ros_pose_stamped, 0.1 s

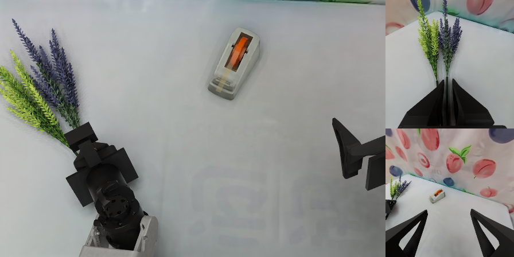R 404 -235 239, 87 28 -40, 31 -95 0, 89. L 442 180 21, 73 34 -59, 43 -90 0, 17. Camera 156 20 1001, 30 -2 -95, -6 -100 0
right_pose: {position: {x: 0.4038, y: -0.2353, z: 0.2391}, orientation: {x: -0.826, y: -0.133, z: -0.541, w: 0.084}}
right_gripper: {position: 0.0891}
left_pose: {position: {x: 0.4424, y: 0.1805, z: 0.0206}, orientation: {x: -0.870, y: -0.196, z: -0.442, w: 0.097}}
left_gripper: {position: 0.0173}

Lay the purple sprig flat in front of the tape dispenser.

left_pose: {position: {x: 0.4519, y: 0.1847, z: 0.0099}, orientation: {x: -0.869, y: -0.192, z: -0.445, w: 0.097}}
left_gripper: {position: 0.0185}
